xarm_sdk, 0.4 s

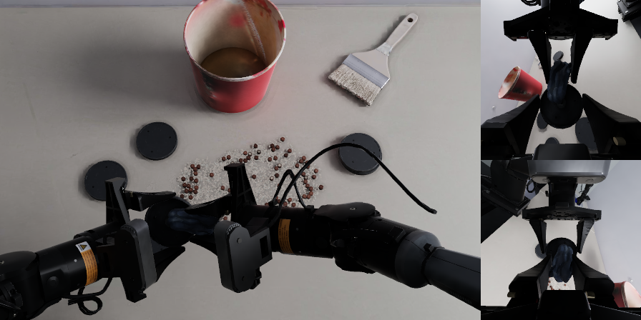R 199 54 169, 20 86 -48, 82 12 56, 33. L 204 94 153, 47 -71 -52, -81 -12 -57, 73. Camera -2 -8 850, 40 1 -92, 0 -100 -1
right.set_servo_cartesian([198.9, 53.7, 168.9, 130.4, -42.5, 137.0])
right.set_gripper_position(284)
left.set_servo_cartesian([203.5, 94.2, 152.5, -132.8, -39.5, -115.9])
left.set_gripper_position(625)

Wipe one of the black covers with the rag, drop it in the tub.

right.set_servo_cartesian([196.4, 70.4, 166.1, 130.5, -42.8, 137.3])
right.set_gripper_position(0)
left.set_servo_cartesian([202.9, 92.6, 154.0, -132.5, -40.1, -116.2])
left.set_gripper_position(277)
